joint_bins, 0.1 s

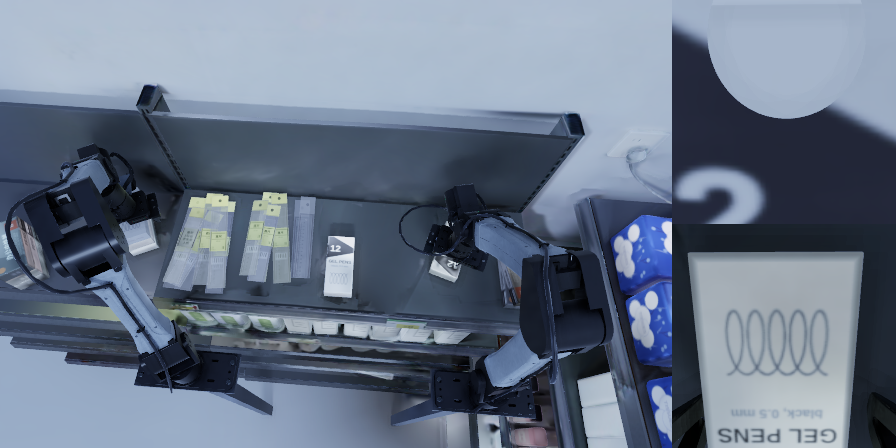R joints 13 96 52 -34 7 30, 310 -260 22, 22 -7 -97, -30 -95 0, 91. L joints 32 117 80 -48 0 6, 330 515 15, 6 3 -100, 45 -90 0, 91. Camera -114 1 930, 47 2 -88, 7 -100 1

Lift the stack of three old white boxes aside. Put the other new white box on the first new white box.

128 128 128 128 128 128 238 128 128 128 128 128 128 237
